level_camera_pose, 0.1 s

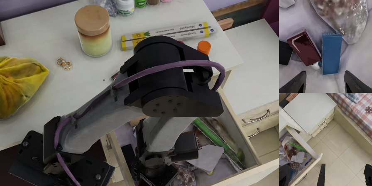R 415 401 255, 19 88 44, 91 1 -41, 90. L 49 863 200, 9 99 -13, 72 -16 -67, 47. Camera 716, 1 88 47, 100 -1 0
R604600314519588544591501459090 L512716300509599487572484433047

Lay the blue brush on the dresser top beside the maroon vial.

L515718299513598486571481432048
